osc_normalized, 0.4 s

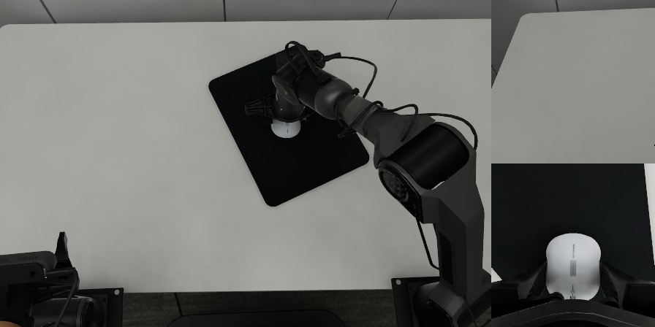R 377 -72 56, 15 0 -99, -4 100 -1, 59. L 99 333 271, 86 12 -50, 7 -99 -11, 100. Camera -11 24 943, 31 -1 -95, -4 -100 0

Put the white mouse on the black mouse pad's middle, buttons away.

[0.005, -0.007, -0.116, -0.015, 0.003, -0.009, -0.06, 0.000, 0.000, 0.000, 0.000, 0.000, 0.000, -1.00]
